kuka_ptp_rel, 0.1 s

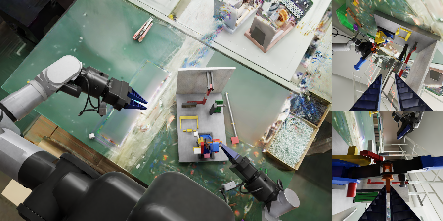R joints -22 -40 38 -65 -157 65 51, 353 -65 157, 19 98 2, -3 -1 100, 8. L joints 5 74 -3 -99 -44 -63 147, 316 240 229, 19 -83 -52, 72 48 -50, 27. Camera 118 25 1130, 24 15 -96, 53 -85 0

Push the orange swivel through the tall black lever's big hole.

R: PTP_REL {A1 -0.07, A2 0.06, A3 0.09, A4 0.06, A5 0.08, A6 0.03, A7 0.02}
R: GRIP(0.0)
L: GRIP(28.0)
